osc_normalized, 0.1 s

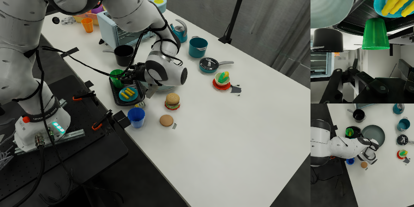R 385 26 118, -31 87 -38, -94 -34 0, 88. Camera 44 -638 791, 39 48 -78, 78 -63 0

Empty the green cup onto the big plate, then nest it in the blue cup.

[-0.016, 0.046, -0.042, 0.000, 0.000, 0.000, -1.00]
